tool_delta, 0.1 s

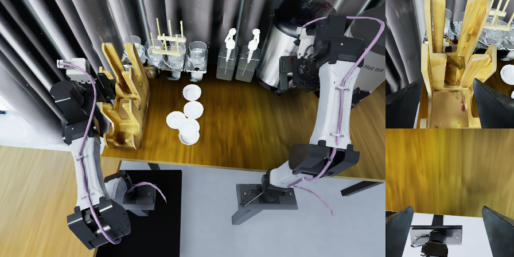R 329 551 472, 2 87 50, 100 -2 0, 87. L -314 552 513, 8 7 99, 99 -7 -7, 64. Camera 861, -1 86 50, 100 1 0

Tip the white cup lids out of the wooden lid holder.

R500500500 L501510498495500489499
